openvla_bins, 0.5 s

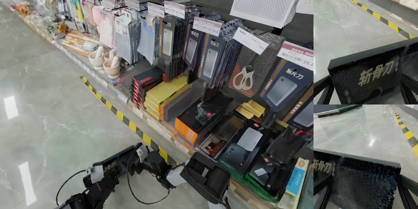R -132 262 840, -83 -18 53, 55 -49 68, 98. L -251 318 788, -13 -31 94, 98 -20 7, 97. Camera 886, -2 -68 -73

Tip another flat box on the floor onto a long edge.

129 128 130 128 130 129 255 127 127 127 130 128 127 249
